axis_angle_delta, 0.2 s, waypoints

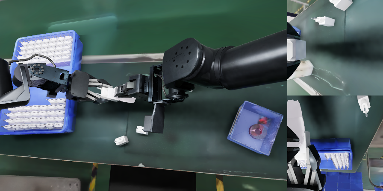R 326 -4 184, 3 87 -50, 0 50 87, 9. L 327 45 173, -2 -67 -74, 100 -1 -2, 36. Camera 160 -194 715, 28 20 -94, 5 -98 -19

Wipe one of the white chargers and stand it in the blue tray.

right position: 0.1 0.4 -0.3; rotation: -0.03 0.70 0.71 1.7; gripper: 0.0
left position: 0.6 0.1 0.4; rotation: -0.05 -0.76 0.65 1.4; gripper: 0.0
